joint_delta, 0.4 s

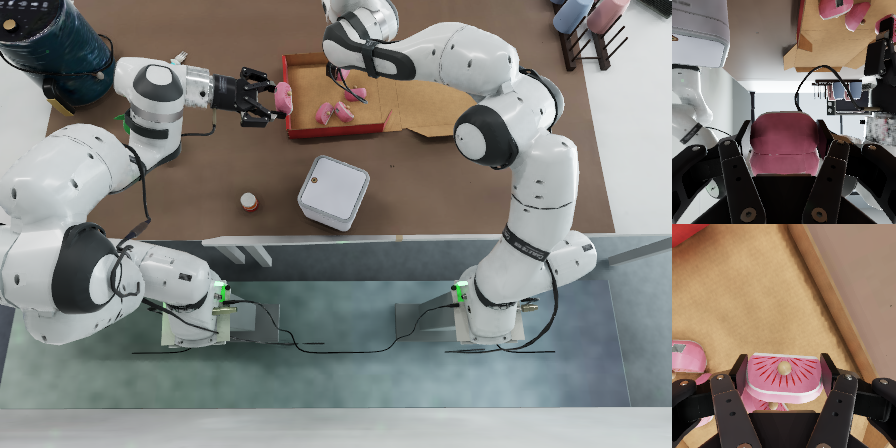R joints 18 37 19 -81 -11 122 -26, 616 2 66, 4 9 -100, 91 -42 0, 64. L joints -17 -25 4 -150 -76 115 -60, 392 137 246, 6 -91 -40, 100 6 1, 64. Camera -156 16 1131, 27 0 -96, -1 -100 0

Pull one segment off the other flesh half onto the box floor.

R500507501508499499499460 L500500500500500500500460
